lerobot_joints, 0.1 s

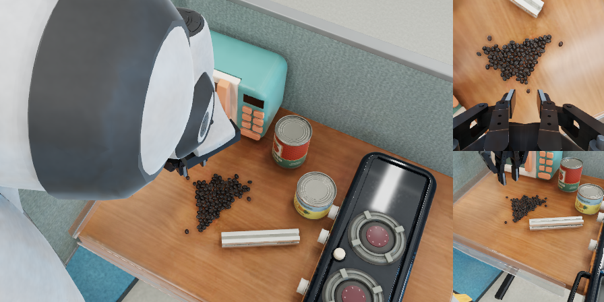R joints -1 3 16 -157 -3 160 90, 380 107 83, 1 0 -100, -89 45 0, 29. Camera 10 -169 851, 46 26 -85, 49 -87 0
{"j1.pos": -1.2, "j2.pos": 2.7, "j3.pos": 16.4, "j4.pos": -157.4, "j5.pos": -2.6, "j6.pos": 160.2, "j7.pos": 89.6, "grip.pos": 35}

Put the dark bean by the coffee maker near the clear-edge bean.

{"j1.pos": -0.7, "j2.pos": 6.7, "j3.pos": 15.8, "j4.pos": -156.1, "j5.pos": -6.1, "j6.pos": 162.6, "j7.pos": 93.8, "grip.pos": 34}
